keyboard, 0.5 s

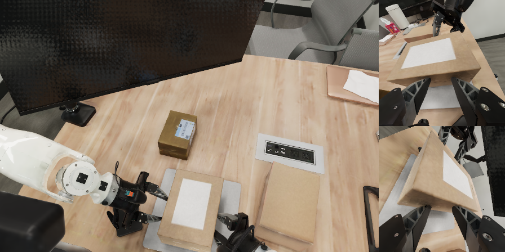R 82 731 200, -49 58 65, 12 -69 71, 44. L -75 719 240, 75 65 -8, -27 20 -94, 45. Camera 839, 0 81 59, 100 0 0

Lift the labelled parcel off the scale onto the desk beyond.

R> d22 r10 w43 l1 x1 L> d22 r11 w42 q1 j1
